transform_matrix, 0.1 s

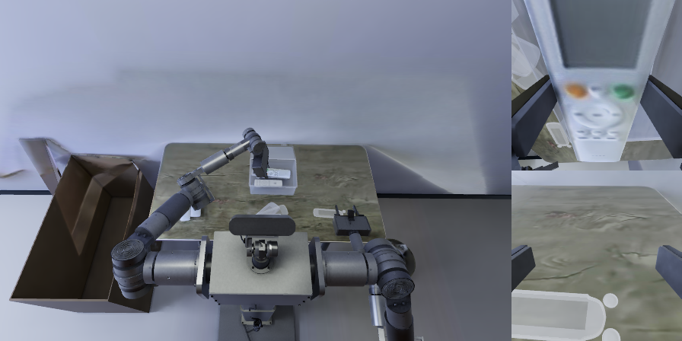R 373 -428 84, 93 -2 -36, -1 -100 1, 80. L 538 -42 148, -4 -29 -96, 99 -11 -1, 50. Camera -195 18 1370, 52 0 -86, 0 -100 1
right matrix: 0.359 -0.014 0.933 0.373 0.000 -1.000 -0.015 -0.428 0.933 0.006 -0.359 0.084; gripper: 0.080
left matrix: 0.108 0.993 -0.038 0.538 0.952 -0.114 -0.286 -0.042 -0.288 -0.006 -0.958 0.148; gripper: 0.050

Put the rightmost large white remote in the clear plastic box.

right matrix: 0.357 -0.014 0.934 0.374 -0.001 -1.000 -0.015 -0.428 0.934 0.005 -0.357 0.086
left matrix: 0.034 0.999 -0.014 0.541 0.955 -0.037 -0.296 -0.057 -0.296 -0.003 -0.955 0.149; gripper: 0.009
